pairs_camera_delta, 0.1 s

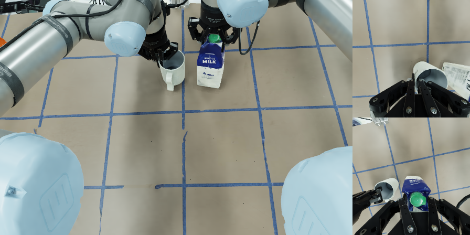R 104 -201 746, 7 41 91, 98 14 -13, 52. L -50 -174 840, 10 41 91, 99 1 -12, 7. Camera 782, -7 -41 -91

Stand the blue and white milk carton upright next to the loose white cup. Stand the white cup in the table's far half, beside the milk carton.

R: position x=+1 y=+4 z=+13 rotation rx=+0.1 ry=+0.0 rz=+0.0 grip=-39 | L: position x=+1 y=+6 z=+11 rotation rx=-0.1 ry=-0.1 rz=+0.0 grip=-7
